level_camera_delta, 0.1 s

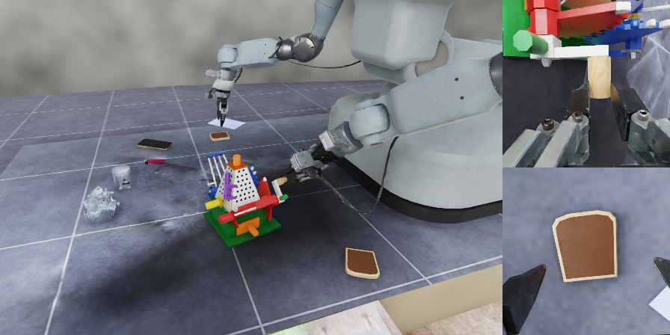R -145 516 1387, -17 99 -4, -22 0 97, 96. L 94 459 770, -60 72 34, -39 -64 66, 18. Camera 584, 0 48 88, 100 0 0

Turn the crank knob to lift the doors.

R500500500500500500501 L503491488500500500482
